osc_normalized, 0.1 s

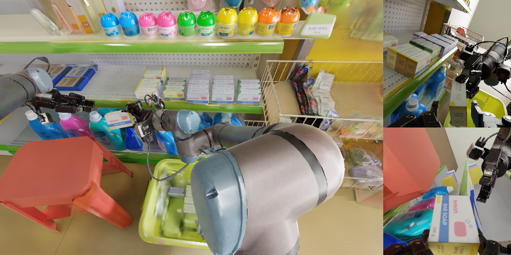R 540 315 583, 31 90 -32, 37 19 91, 65. L 541 451 640, 15 -90 -41, -90 -30 32, 48. Camera 74 -20 1093, 64 10 -76, 10 -99 -5

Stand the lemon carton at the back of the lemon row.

[0.012, 0.026, 0.021, 0.019, -0.011, 0.016, 0.42, 0.000, 0.000, 0.000, 0.000, 0.000, 0.000, -0.09]
